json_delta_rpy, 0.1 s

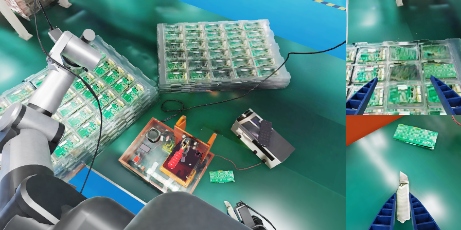R 259 -164 12, 35 46 -82, 80 -60 0, 23. L 421 693 246, 17 69 -70, 97 -24 0, 101. Camera 109 18 917, 41 23 -88, 50 -87 0

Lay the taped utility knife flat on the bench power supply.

{"right": {"grip": 0.16}, "left": {"grip": 1.00}}
